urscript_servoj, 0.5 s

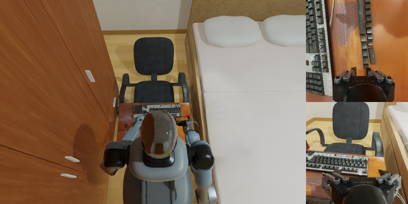R joints -89 80 30 116 6 -31 -5, 410 -205 140, 79 13 -60, 15 -99 -2, 104. L joints 57 -74 1 -103 79 30 82, 356 110 44, 21 0 -98, -98 6 -21, 24. Camera -166 15 1526, 46 1 -89, -1 -100 -1
servoj([-1.5487, 1.4008, 0.5275, 2.0208, 0.1102, -0.5366, -0.0829]) # right
rq_move(0) # right
servoj([1.0018, -1.2885, 0.0127, -1.7897, 1.3803, 0.5248, 1.4230]) # left
rq_move(196) # left

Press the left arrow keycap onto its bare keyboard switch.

servoj([1.0270, -1.2859, 0.0009, -1.7765, 1.3622, 0.5063, 1.4060]) # left
rq_move(194) # left
